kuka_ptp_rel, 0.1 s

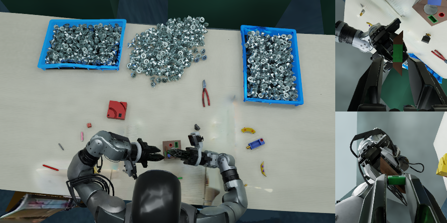R joints -34 -32 21 17 87 61 66, 218 -14 163, 5 93 37, 14 36 -92, 18. L joints -57 55 -16 -19 35 -79 -45, 206 22 187, 11 -76 -64, 74 49 -46, 27. Camera 42 -8 1158, 31 1 -95, 7 -100 1

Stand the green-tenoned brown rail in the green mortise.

R: GRIP(0.0)
L: PTP_REL {A1 -0.17, A2 0.12, A3 -0.78, A4 -0.25, A5 1.27, A6 0.76, A7 1.40}
L: GRIP(27.2)
